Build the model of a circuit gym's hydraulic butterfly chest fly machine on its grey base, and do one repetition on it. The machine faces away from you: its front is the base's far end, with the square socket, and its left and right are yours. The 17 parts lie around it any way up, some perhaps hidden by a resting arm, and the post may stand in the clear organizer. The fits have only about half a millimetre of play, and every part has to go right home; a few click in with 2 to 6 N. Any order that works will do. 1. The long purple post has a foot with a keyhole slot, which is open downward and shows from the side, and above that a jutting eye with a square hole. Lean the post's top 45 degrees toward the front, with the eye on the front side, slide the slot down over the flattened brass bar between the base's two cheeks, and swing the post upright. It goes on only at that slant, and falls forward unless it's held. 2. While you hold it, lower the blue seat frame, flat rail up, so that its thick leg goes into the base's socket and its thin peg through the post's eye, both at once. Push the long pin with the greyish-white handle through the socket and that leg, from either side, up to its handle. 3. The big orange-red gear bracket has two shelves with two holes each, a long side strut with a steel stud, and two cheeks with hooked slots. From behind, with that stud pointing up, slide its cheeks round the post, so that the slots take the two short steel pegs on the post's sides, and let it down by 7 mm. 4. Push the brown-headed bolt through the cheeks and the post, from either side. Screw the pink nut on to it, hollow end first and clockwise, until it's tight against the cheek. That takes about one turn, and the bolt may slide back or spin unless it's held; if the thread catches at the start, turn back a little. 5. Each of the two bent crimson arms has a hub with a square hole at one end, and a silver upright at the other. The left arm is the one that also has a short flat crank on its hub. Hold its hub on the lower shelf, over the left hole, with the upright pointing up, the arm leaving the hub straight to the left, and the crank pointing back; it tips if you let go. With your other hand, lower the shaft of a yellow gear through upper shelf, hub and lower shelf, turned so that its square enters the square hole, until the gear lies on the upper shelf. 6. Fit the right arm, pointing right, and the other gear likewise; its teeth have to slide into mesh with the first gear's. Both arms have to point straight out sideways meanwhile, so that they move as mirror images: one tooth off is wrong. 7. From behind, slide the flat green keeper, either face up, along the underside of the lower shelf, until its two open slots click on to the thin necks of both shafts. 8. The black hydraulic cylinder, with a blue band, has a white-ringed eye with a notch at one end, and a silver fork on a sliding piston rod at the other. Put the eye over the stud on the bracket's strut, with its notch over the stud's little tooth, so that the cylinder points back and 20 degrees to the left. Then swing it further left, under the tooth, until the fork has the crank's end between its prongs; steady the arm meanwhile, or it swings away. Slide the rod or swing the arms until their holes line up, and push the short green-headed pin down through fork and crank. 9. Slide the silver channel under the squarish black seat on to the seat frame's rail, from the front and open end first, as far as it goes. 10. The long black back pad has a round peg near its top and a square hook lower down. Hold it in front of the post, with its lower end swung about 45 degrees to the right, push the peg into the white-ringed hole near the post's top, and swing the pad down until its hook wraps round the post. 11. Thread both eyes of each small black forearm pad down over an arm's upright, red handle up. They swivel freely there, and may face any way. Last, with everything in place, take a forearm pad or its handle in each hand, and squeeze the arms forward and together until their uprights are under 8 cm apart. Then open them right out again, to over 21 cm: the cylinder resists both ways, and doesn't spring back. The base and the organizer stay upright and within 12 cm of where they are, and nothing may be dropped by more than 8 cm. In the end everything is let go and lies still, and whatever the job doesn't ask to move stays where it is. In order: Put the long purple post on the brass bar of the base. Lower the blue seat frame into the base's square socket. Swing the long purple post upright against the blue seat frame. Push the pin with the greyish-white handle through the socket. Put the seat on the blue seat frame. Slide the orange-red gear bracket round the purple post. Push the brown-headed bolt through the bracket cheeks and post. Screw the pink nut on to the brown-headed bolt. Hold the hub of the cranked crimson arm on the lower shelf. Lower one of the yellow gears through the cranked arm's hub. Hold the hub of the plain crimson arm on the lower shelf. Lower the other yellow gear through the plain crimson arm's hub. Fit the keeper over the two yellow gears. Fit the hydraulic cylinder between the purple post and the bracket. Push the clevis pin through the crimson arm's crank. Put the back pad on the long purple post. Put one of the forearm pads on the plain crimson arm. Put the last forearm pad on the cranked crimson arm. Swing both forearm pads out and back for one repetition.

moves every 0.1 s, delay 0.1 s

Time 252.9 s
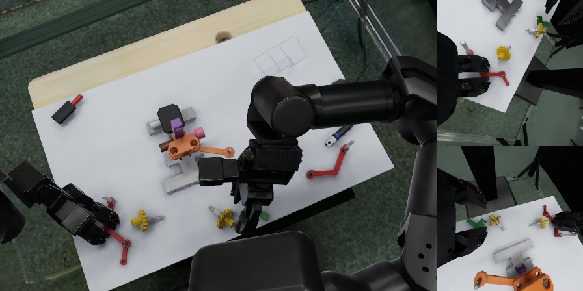C573 R508744282478593470490529595053e589675320 L435759273542586472443501418012e394670219

R499499498500483506500
R498498497500482507500e510495499
R500497497500481507500e517477502
R503499498501480507500
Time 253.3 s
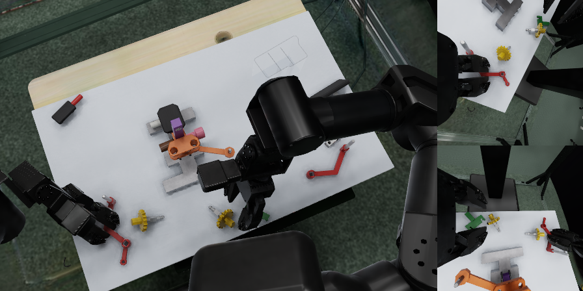C573 R507744283477590464461526589053e590678318 L435759273542586472443501418012e394670219

R505501497501481506500
R505502496500482506500
R503502498500483506500
R503502499500483506500
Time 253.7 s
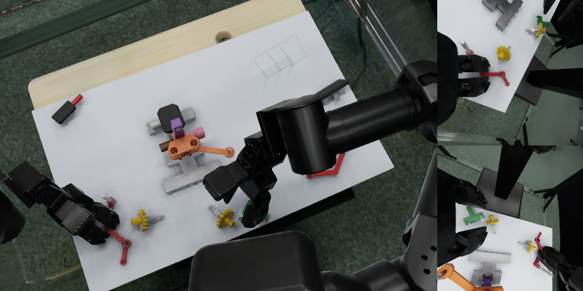C573 R507743283478588459436519574053e597670318 L435759273542586472443501418012e394670219

R502501500500483507500
R502502502500484508500
R501502502500485508500
R501502502500485508500
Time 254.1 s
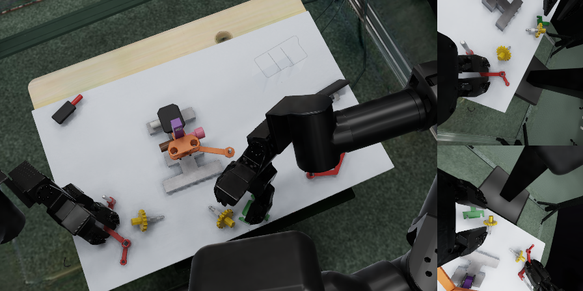C573 R507743283479586454417510555053e602667317 L435759273542586472443501418012e394670219

R501501502500484508500
R501502502500485508500
R500502502500485508500
R501502502500485509500
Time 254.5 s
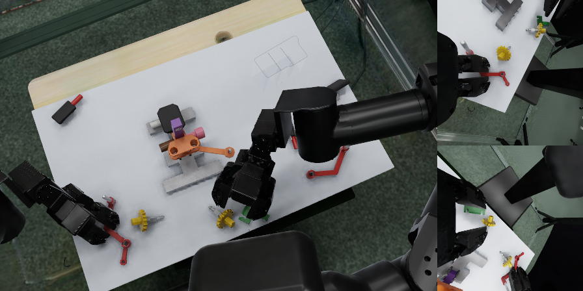C573 R507743283480584449406498534053e604668316 L435759273542586472443501418012e394670219

R500502502499485509500
R501503502499486509500
R499503503500486510500
R500502503500485510500
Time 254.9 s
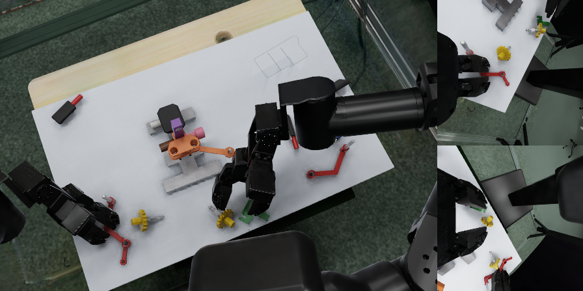C573 R507743283481581445402486514053e604670315 L435759273542586472443501418012e394670219

R499501503500485510500
R499501504500486510500
R499502503500486510500
R498502503500486511500
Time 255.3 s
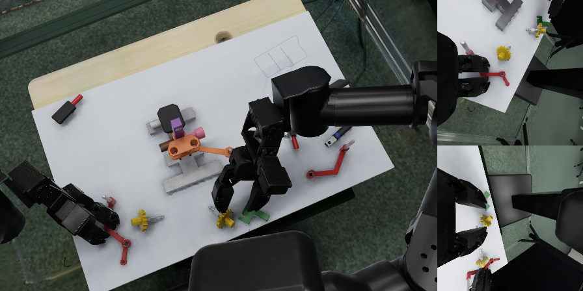C573 R508744283482578440405469488053e600673316 L435759273542586472443501418012e394670219

R498501503499486511500
R498501504499487511500
R498501504500487512500
R498502505500487512500
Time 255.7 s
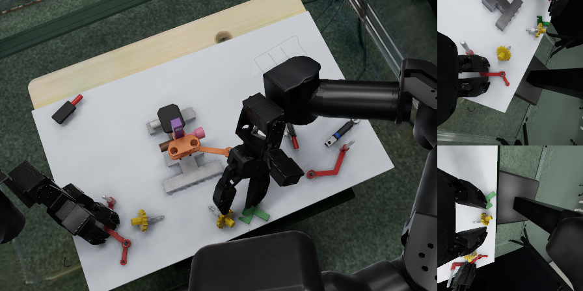C573 R508744283483574435417454469053e594676318 L435759273542586472443501418012e394670219

R497502506499488511500
R498502505499494506500
R498501504
R498500501
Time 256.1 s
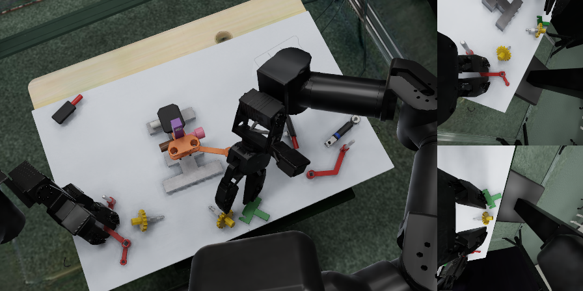C573 R508744285484572432428445458053e589679318 L435759273542586472443501418012e394670219

hold
hold
R497505494500500500477
R496510489500500500477
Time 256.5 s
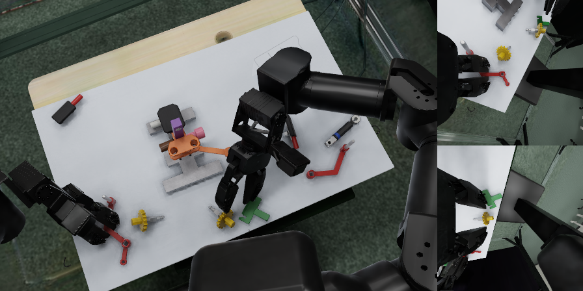C573 R508744285484572432428445458053e589679318 L435759273542586472443501418012e394670219

R496511487499500500483
R497508490499500500493
R497506493
R497505494
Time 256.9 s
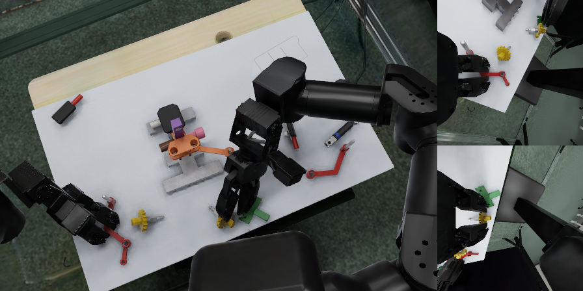C573 R507749281484572432428445458031e588682317 L435759273542586472443501418012e394670219

R498505495
R499502497
R498502497
R498503496
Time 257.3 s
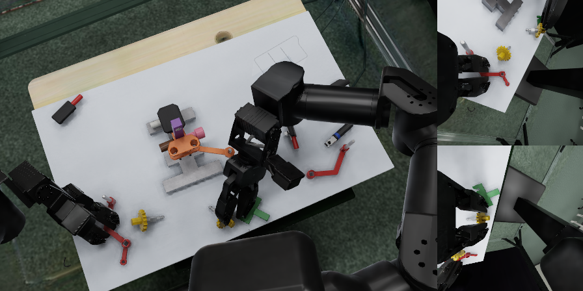C573 R506750279484572432428445458031e588683317 L435759273542586472443501418012e394670219

R498504495
R498503496
R498502498500500501470
R499500499500500501470
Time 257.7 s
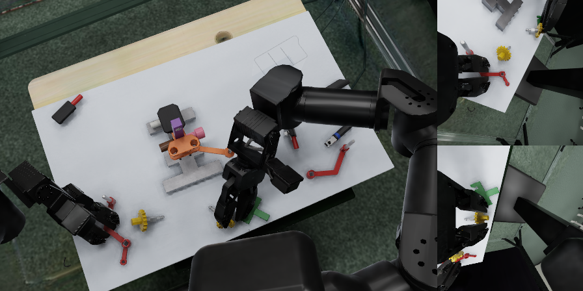C573 R506752278484572432428445458026e588684317 L435759273542586472443501418012e394670219

R499499499499500500480
R500500500500500500486
R500501500500500500486
R500500500500500500486
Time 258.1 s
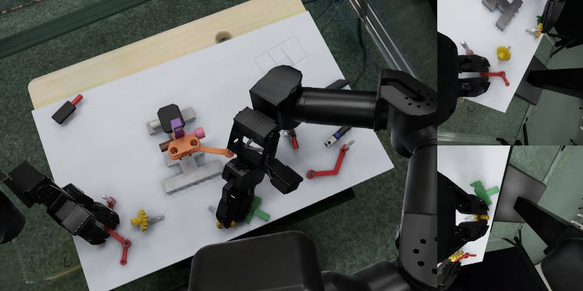C573 R506752278484572432428444458016e588684317 L435759273542586472443501418012e394669219

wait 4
R500482500 L500483500
R500465500 L501465500
R497461504494504503490 L501464510502493501490
R495465504488508505490 L502473516502485503490
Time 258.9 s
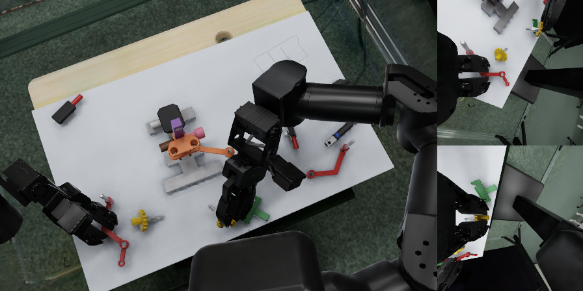C573 R505742277482569430428442461016e590681317 L435751273542586472444500417012e393667216

R495470508486510505490 L504478517501483503490
R493470508486510506490 L507477517502484502490
R493473508486511505490 L509478518502483502490
R493474508486511505490 L510479518502483502490
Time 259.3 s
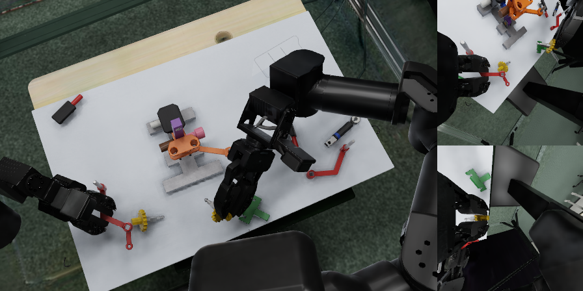C573 R502728280467552421429431485016e595679316 L437743280544588484466499406012e392662211

R493476508486511505490 L513481517501484502490
R493477509486511504490 L514483517501484501490
R493479509486511504490 L515485517501483501490
R492480509486511504490 L515486517501483501490
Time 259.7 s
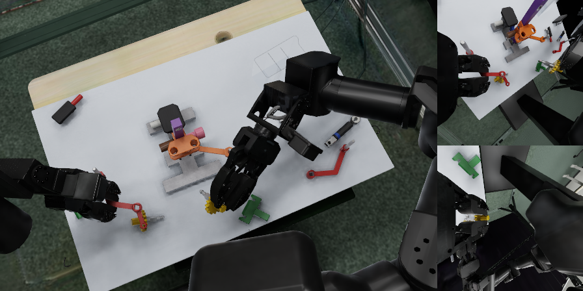C573 R499717283451531419434426511016e600680314 L442736287545589496492500400012e392660210

R492482509485511504490 L517488516501484500490e501502505
R491483510486512503490 L519490516501484499490e501503507
R491486510486512502490 L520495515501484498490
R491485509486512503490 L519497514501484498490
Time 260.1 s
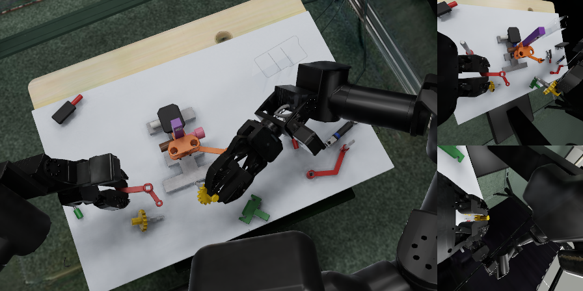C573 R495709287436511424442428538016e604682312 L449732295544589509518501402012e392660212

R491488509486512503490 L518501513500484498490
R491488509486512502490 L518504512500484497490
R490490509487513501490 L516503515500491498490
R490490509487513501490 L514501517
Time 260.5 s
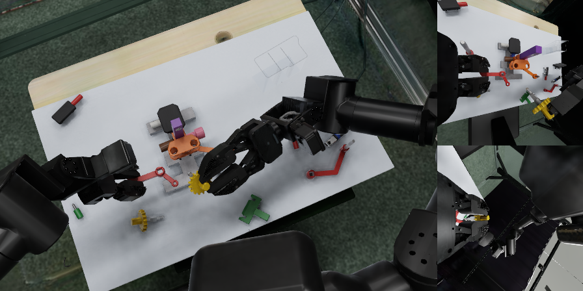C573 R490703292423494437454437562016e608684308 L456733301544588519540500408012e393661217

R491492509487513501490 L508499513
R490493509487513501490 L503499505
R490495508487513500490 L500499502
R490496508487513500490
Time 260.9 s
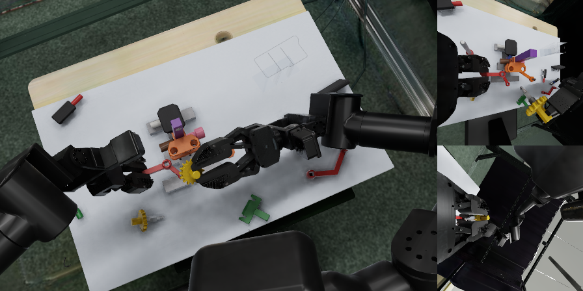C573 R486700297412483456469450581016e613684305 L458733304544588519540500408012e394662222

R491497508488513499490
R491498508488513499490
R491499508488513499490
R490501508488513498490
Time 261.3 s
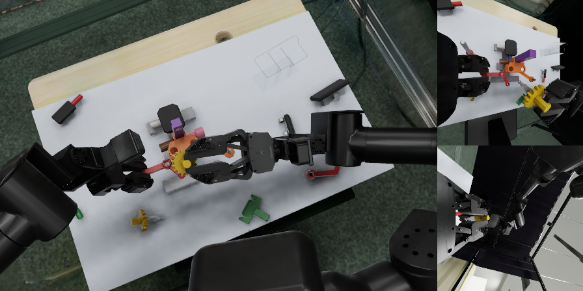C573 R481699302405478479487466593016e616684302 L458733304544588520540500408012e394662222

R491502507488514497490
R491502506488514496490
R492503505488513496490
R492504505489513496490
